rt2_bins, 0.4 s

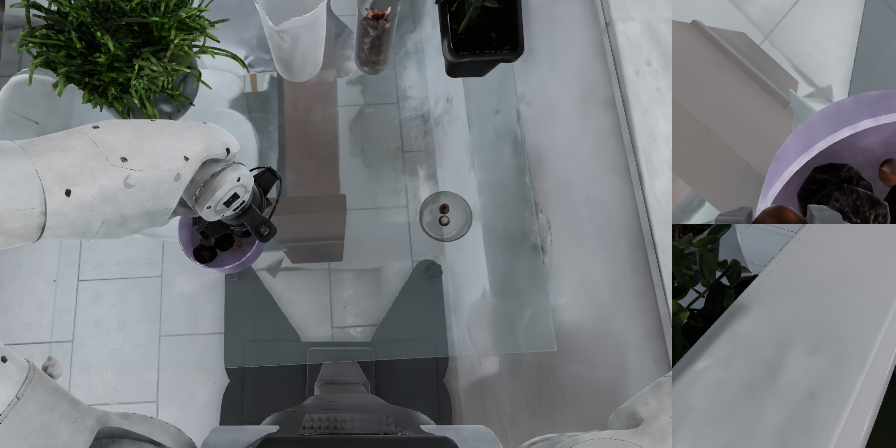R 563 -500 409, 72 41 -56, 50 -87 1, 80. L 336 158 133, 1 -4 -100, -69 72 -4, 18. Camera 157 12 855, 22 0 -97, 0 -100 0

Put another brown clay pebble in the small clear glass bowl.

0 128 128 128 128 128 128 0 132 84 123 121 128 123 240
